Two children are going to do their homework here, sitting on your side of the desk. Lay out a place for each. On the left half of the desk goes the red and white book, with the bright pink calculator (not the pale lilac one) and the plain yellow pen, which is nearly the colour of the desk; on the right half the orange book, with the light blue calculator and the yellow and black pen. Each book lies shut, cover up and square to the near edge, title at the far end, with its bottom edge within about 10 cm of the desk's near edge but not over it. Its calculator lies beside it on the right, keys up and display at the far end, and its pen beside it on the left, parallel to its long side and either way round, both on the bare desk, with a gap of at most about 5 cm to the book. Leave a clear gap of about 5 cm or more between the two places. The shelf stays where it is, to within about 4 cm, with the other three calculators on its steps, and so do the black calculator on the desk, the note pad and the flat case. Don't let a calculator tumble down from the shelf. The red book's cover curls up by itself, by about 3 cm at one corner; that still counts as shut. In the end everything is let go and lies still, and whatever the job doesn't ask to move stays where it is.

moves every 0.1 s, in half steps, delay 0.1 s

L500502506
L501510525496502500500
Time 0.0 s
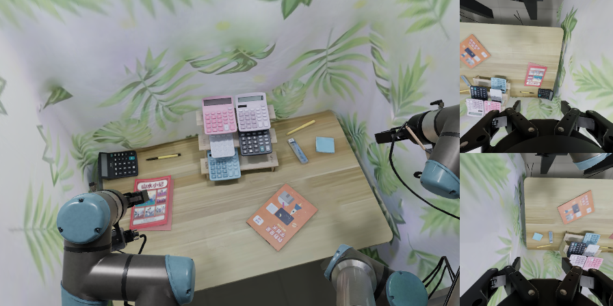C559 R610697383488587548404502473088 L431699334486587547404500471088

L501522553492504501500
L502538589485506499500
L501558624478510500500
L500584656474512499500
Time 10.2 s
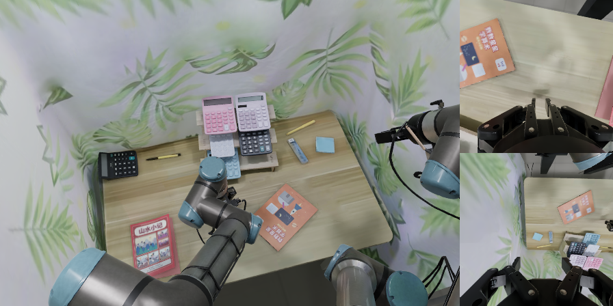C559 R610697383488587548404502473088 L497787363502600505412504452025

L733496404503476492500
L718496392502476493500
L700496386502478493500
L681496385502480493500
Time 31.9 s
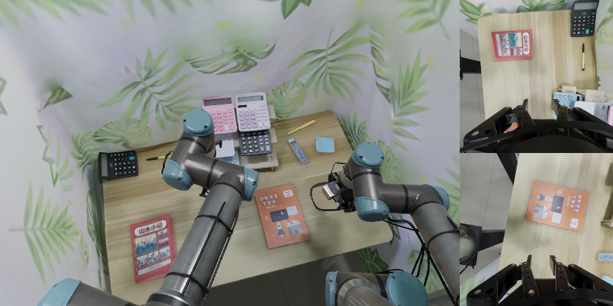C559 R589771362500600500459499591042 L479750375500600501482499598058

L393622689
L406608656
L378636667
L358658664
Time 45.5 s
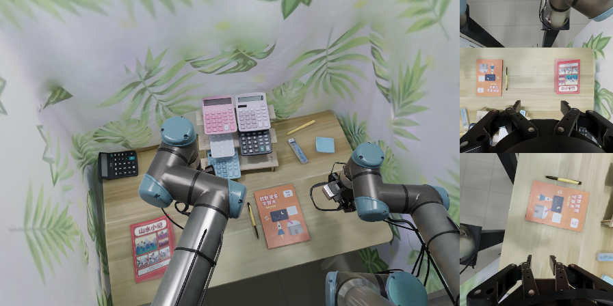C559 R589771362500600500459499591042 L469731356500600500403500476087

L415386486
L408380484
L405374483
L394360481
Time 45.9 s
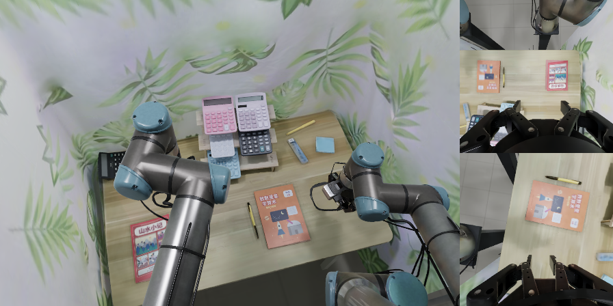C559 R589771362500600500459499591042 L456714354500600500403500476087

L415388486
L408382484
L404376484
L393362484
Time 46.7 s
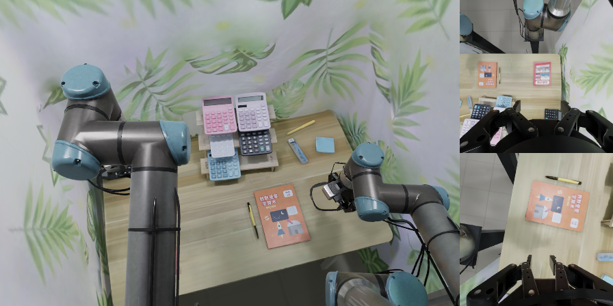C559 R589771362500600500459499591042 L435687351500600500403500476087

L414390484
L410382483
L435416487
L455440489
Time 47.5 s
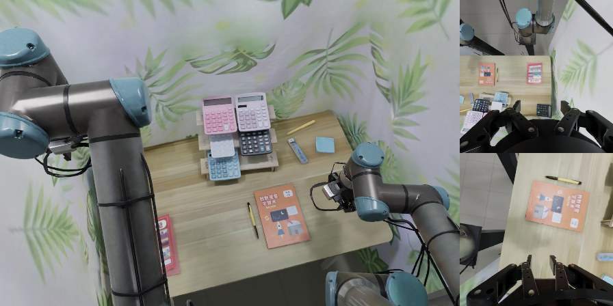C559 R589771362500600500459499591042 L421669349500600500403500476087

L499496498
L499496498
hold
hold
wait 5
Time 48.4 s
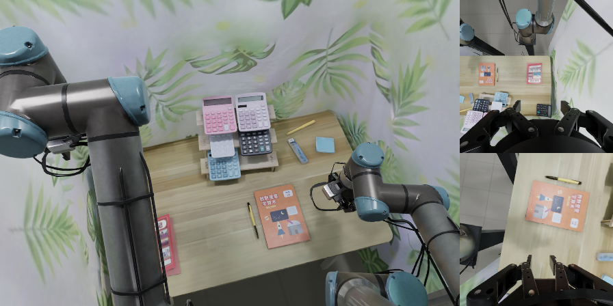C559 R589771362500600500459500591042 L420668349500600500403500475087

hold
R499498509
R497490536500498500500
R493478576
R486468625500494500500
R478466676500494500500
R470474722500492500500
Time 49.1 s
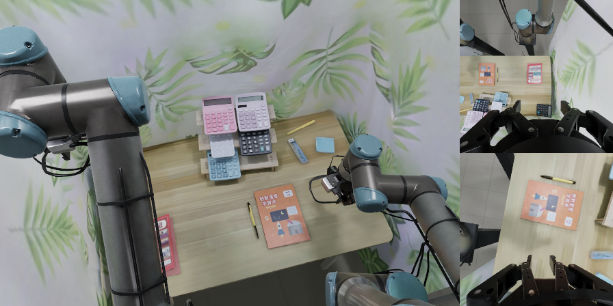C559 R588768372500600500458500591042 L420668349500600500403500475087

R459490760500492500500
R465500709500494500500
R456522725500494500500
R447548735500494500500
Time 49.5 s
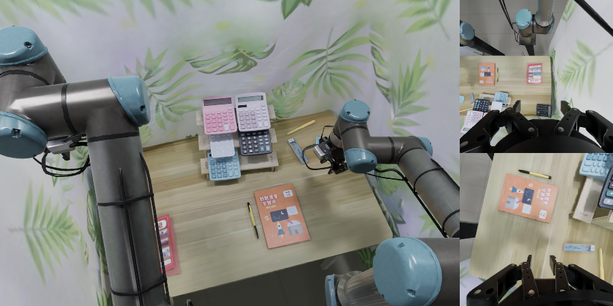C559 R584766400500600500455500589042 L420668349500600500403500475087

R437574754500492500500
R448566703500494500500
R442586698500494500500
R441598686500494500500
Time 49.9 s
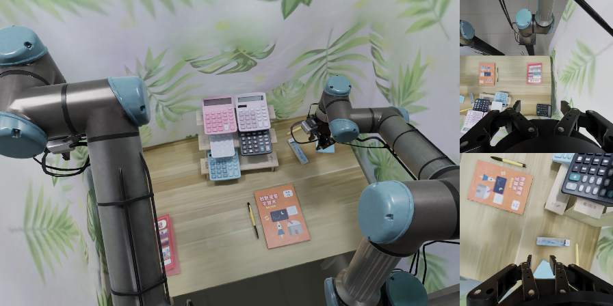C559 R577773427500600500452500588042 L420668349500600500403500475087

R439608676
R442606655500494500500
R453588617
R468560577
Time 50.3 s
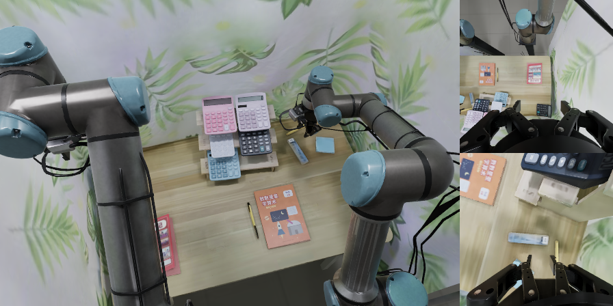C559 R570787449500600500450500587042 L420668349500600500403500475087

R481536544
R490520523
R495510510
R498504505
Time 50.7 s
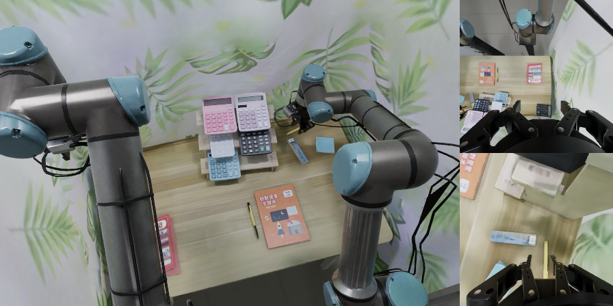C559 R568790452500600500450500586042 L420668349500600500403500475087

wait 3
R503510507
R507520512500502500500
R509530518
R512530519
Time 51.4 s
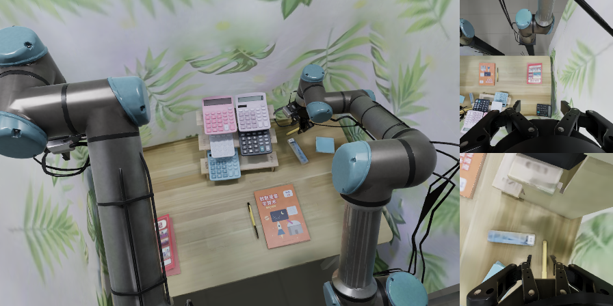C559 R568791453500600500450500586042 L420668349500600500403500475087

R510536515
R508540510
R505534507
R503530503
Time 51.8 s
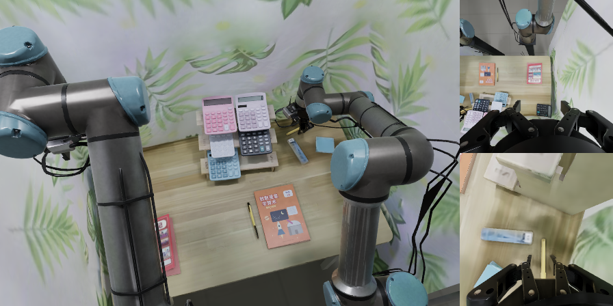C559 R569796455500600500450500587042 L420668349500600500403500475087

R502526499
R502520499499502498460
R502514499499502498460
R502508499500502500460
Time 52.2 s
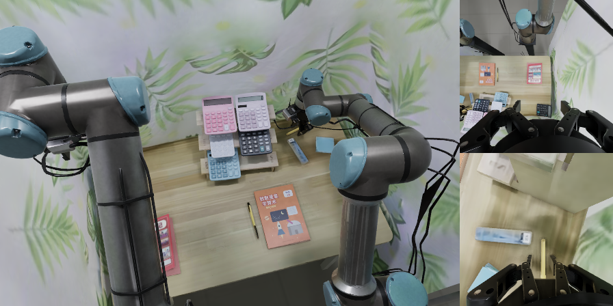C559 R569798456500600500451500587037 L420668349500600500403500475087

R502506499
R502504499500500500468
R501502497500500500485
R501502497500500500491
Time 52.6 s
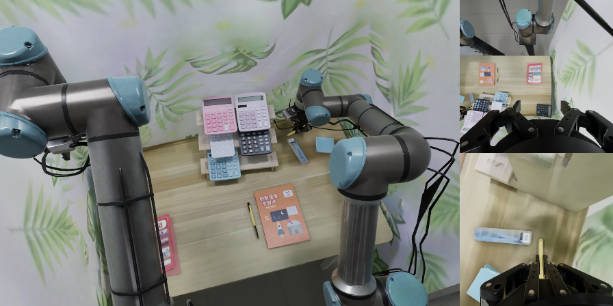C559 R569799456500600500451500587010 L420668349500600500403500475087

R501502497500500500491
R502490495500500500491
R503478490
R493440460
R485404433
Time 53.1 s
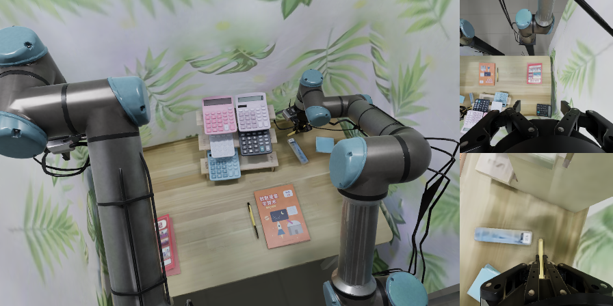C559 R570797455500600500451500587010 L420668349500600500403500475087

R475376407
R468358390
R475388409
R474384405
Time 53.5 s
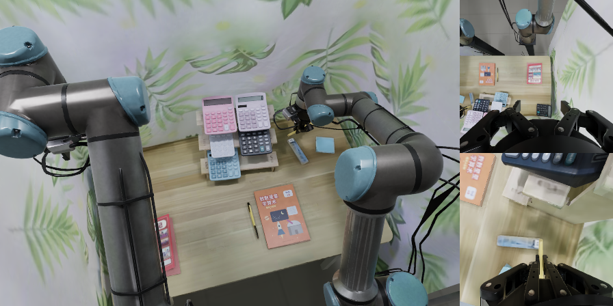C559 R566783444500600500451500587010 L420668349500600500403500475087

R473380401
R469366392
R475394413
R473386408
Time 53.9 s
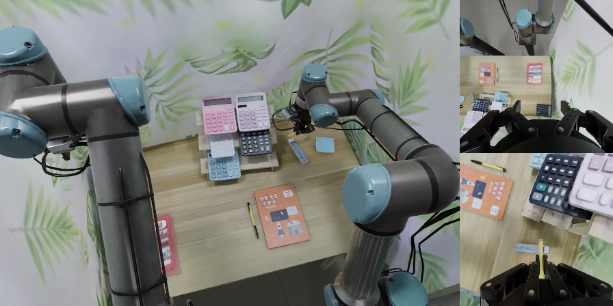C559 R563768433500600500451500587010 L420668349500600500403500475087

R473382401
R469368392
R465356383
R473388408
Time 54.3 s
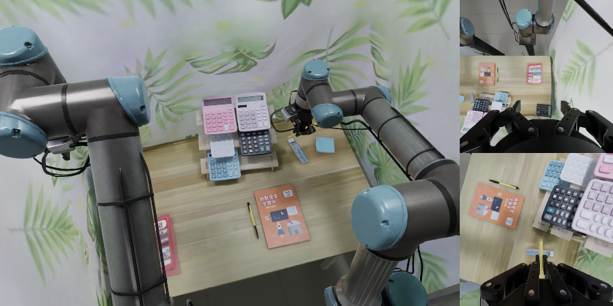C559 R560754421500600500451500587010 L420668349500600500403500475087

R473384403
R473378401
R469364392
R475392413
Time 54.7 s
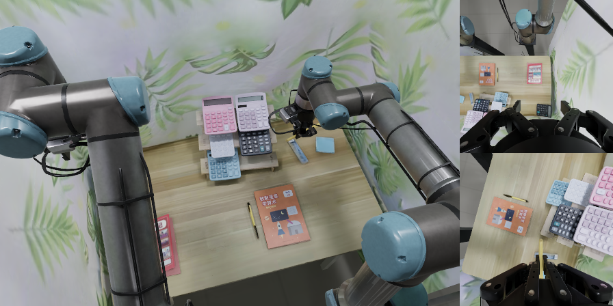C559 R556740410500600500451500587010 L420668349500600500403500475087

R483422438
R490456463
R495476482
R499488492
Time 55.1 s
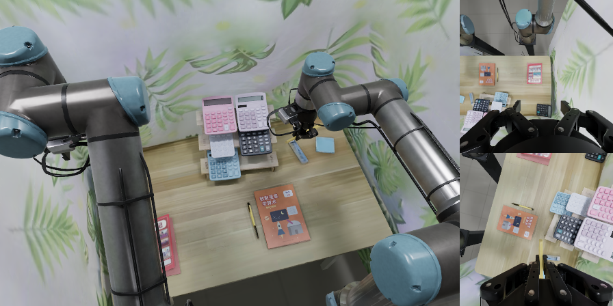C559 R554731402500600500451500587010 L420668349500600500403500475087

R500494496
R501496497
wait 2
R485500501500496500491
R443506509500486500491
R378518517500470500491
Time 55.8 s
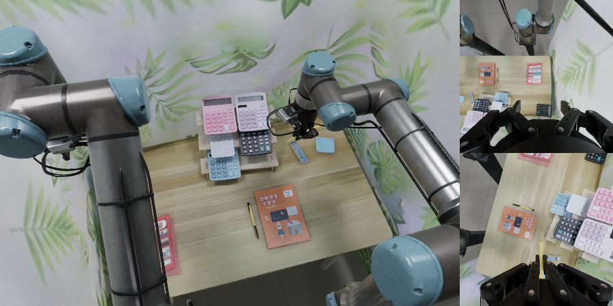C559 R552730402500600500449500586010 L420668349500600500403500475087

R297536518500450500491
R208560506500430500491
R251552500500440500491
R189576468500428500491
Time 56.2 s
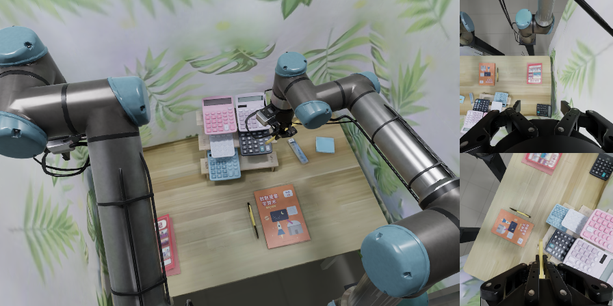C559 R528734404500600500433500574010 L420668349500600500403500475087

R264562467500448500491
R196590424500434500491
R266574434500448500491
R195608378500432500491
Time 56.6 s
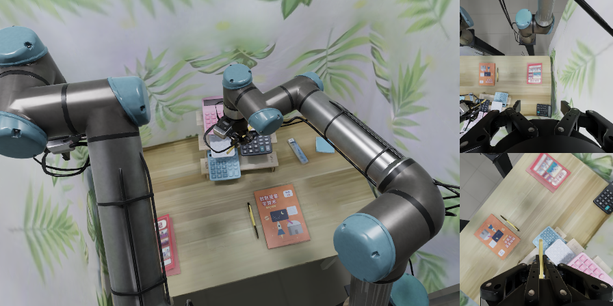C559 R492744398500600500415500552010 L420668349500600500403500475087

R265588396500446500491
R326568415500460500491
R274600360500448500491
R325580385500460500491
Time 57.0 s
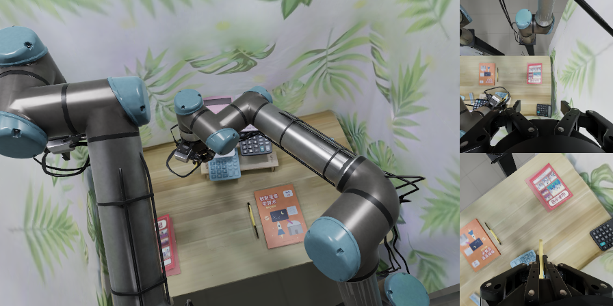C559 R468753387500600500407500536010 L420668349500600500403500475087

R254624308500440500491
R308600341500452500491
R357578375500464500491
R329606318500454500491
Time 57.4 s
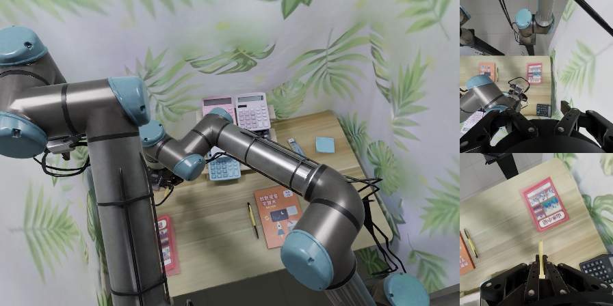C559 R443765368500600500401500515010 L420668349500600500403500475087

R371584355500464500491
R334618287500450500491
R373594328500460500491
R364612291500454500491
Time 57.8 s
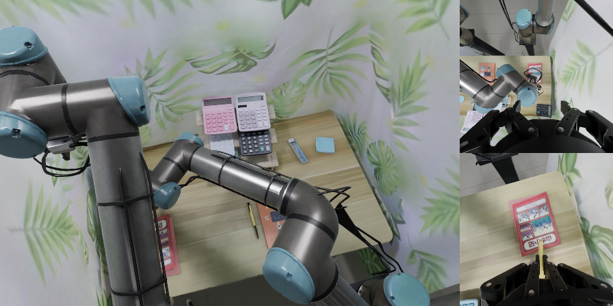C559 R425776348500600500400500498010 L420668349500600500403500475087

R402586341500466500491
R406590328500466500491
R427576355500472500491
R448558394500480500491
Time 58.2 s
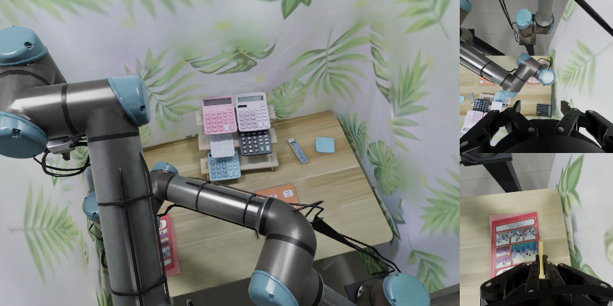C559 R413787328500600500401500483010 L420668349500600500403500475087

R469538431500486500491
R483522462500492500491
R491512482
R496508491
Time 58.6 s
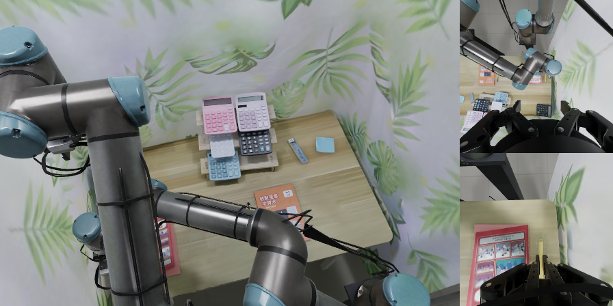C559 R409791319500600500403500478010 L420668349500600500403500475087

R499506496
R499504498
R499504498
R500504500
R500504500
R500504500
R500504500
hold
